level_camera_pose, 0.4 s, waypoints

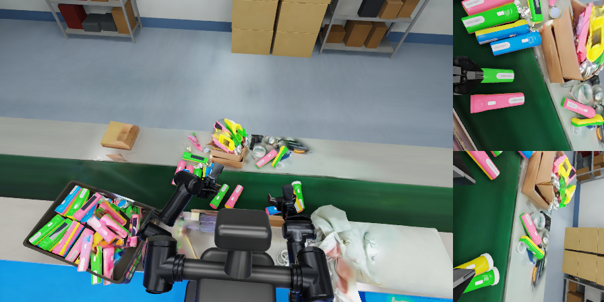R 302 1217 565, -6 58 81, 100 -2 8, 107. L -31 1221 603, 24 87 44, 88 0 -48, 0. Camera 1388, 1 82 57, 100 -2 0
R576804391494558581600498508107 L492805401524587544588500452000

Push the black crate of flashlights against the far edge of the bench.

L487806395524587543588500452000
